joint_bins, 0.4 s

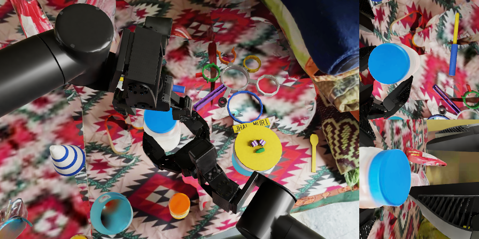R joints 7 -23 37 -108 -13 4 -16, 445 -7 119, 89 41 -18, 42 -91 0, 82. L joints -96 18 -104 -81 168 45 70, 420 1 193, 1 0 -100, -35 -94 0, 82. Camera 158 6 865, 34 -8 -94, -23 -97 0

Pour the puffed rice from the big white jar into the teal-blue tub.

128 128 128 128 128 128 128 255 128 122 128 137 128 132 127 255
